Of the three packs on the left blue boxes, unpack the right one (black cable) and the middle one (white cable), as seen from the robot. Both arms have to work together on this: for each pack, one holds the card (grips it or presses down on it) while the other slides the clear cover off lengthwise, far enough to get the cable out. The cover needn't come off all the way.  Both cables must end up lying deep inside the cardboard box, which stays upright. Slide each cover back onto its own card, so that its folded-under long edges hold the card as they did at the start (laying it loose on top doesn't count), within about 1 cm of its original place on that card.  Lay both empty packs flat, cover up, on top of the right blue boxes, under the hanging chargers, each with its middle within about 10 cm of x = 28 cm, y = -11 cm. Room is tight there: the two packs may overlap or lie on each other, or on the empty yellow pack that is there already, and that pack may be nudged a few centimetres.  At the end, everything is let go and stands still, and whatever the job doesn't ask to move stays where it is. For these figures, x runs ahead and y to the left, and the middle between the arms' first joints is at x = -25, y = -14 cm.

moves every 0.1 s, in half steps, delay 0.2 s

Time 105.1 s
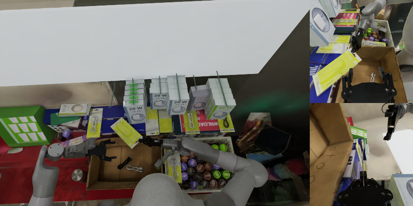C561 R467742317403514519489402515001e606726275 L442721298585550517519500402070e375710212

R494500527500530500500e485504513
R500498524502530500500e485504513
R503498518502526500500e485504513
R507498515502524498500e487502511
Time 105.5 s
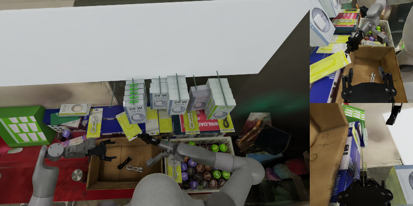C561 R466742325410514542493402517001e604727277 L442721298585550517519500402070e375710212

R511498515502524498500e487502511
R511498511500522500500e487502511
R513498507500520500500e489502509
R512498505502516498500e491502507
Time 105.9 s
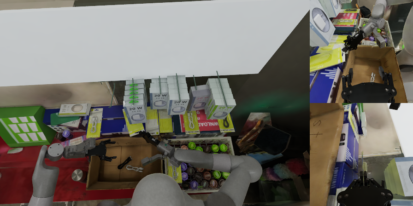C561 R469742330420514559495402517001e602728279 L442721298585550517519500402070e375710212

R510498503502512500500e494502504
R508500501500508500500e496500504
Re496500502
Re498500502
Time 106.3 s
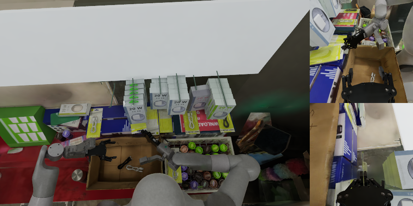C561 R472741331428514567497402517001e600728280 L442721298585550517519500402070e375710212

hold
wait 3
R500516502500506500500e490512503
R500542502500516500500e474532502
R500554498500516498500e470540500
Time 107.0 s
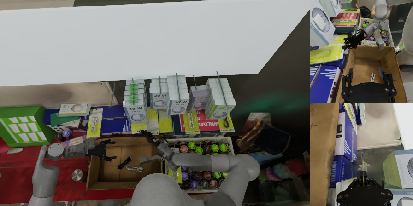C561 R472741331429514569497402517001e599729281 L442721298585550517519500402070e375710212

R495538492498508498500e482526499
R498514498
R500504500
R502504502
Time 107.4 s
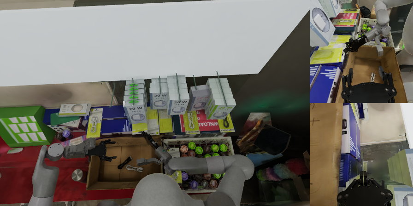C561 R472748331435514574498401517001e596733281 L442721298585550517519500402070e375710212

R502504502
R502504502
R502504502
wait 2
R500502500500500500540
